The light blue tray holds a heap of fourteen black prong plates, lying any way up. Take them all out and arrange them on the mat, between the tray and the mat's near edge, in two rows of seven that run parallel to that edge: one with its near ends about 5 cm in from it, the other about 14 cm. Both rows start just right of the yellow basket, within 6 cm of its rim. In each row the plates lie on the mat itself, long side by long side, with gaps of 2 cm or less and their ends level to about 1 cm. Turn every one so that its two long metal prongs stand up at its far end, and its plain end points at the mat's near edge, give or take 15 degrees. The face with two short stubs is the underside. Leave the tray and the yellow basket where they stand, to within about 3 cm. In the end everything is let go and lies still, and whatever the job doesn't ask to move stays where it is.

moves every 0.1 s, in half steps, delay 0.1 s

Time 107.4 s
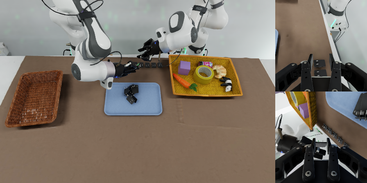C554 R504680417573547551443582505029e411583473 L506683449428562531514470594041e607578514

R473484566483502470490 L518480498550474509500
R473484564483502470490 L516482496552476509500
R473484564483504470490 L512486494552478509500
R473484562481506470490 L510488494554480509500
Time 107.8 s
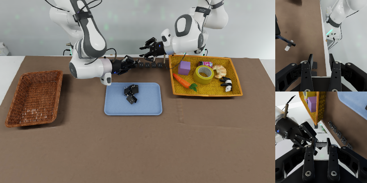C554 R503678424579537549459591498029e411581479 L509680448422552535504449586041e607578513

R471484559481506470490 L510488492554480509500
R471484559481508470490 L510488490556482509500
R471482557481508470490 L510486490556482509500
R471482557481510470490 L508484488556484509500
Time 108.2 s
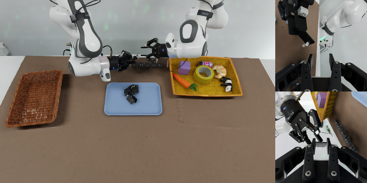C554 R503677431584528547473596491029e411580483 L510678448417541539499431572041e607578509

R473482554480510472490 L506484488554486509500
R475484544484510480490 L504488490542490507500
R477484538486510482490 L502488488538492507500
R477484534488510484490 L500486488536494507500
